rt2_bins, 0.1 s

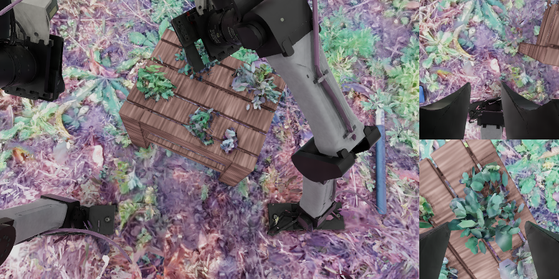R 331 -25 293, 46 38 -80, 57 -82 -6, 87. L 232 258 338, 53 -8 -85, -22 -97 -5, 36. Camera -19 10 850, 27 -6 -96, -2 -100 6

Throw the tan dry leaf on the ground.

0 126 127 130 129 127 127 0 128 128 128 128 128 128 151
